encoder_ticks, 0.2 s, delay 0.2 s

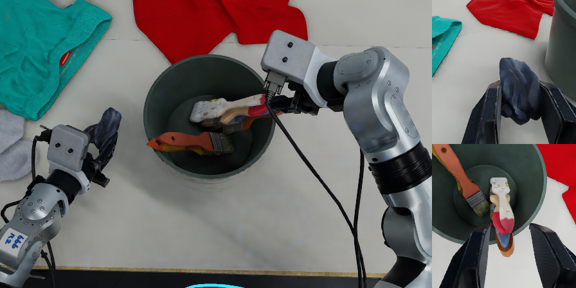R joints -97 -46 49 25 23 54 74, 380 -64 191, 20 56 -80, 96 -29 4, 34. L joints -10 60 -6 -18 -60 25 3, 339 191 79, 85 -35 -39, -35 -93 6, 29. Camera 92 17 842, 30 0 -95, 5 -100 2
946,1529,2609,2334,2310,2658,2889,34,1936,2734,1978,1846,1367,2328,2083,29

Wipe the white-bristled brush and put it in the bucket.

924,1528,2637,2429,2289,2576,2966,35,1934,2688,1916,1898,1446,2295,2085,0
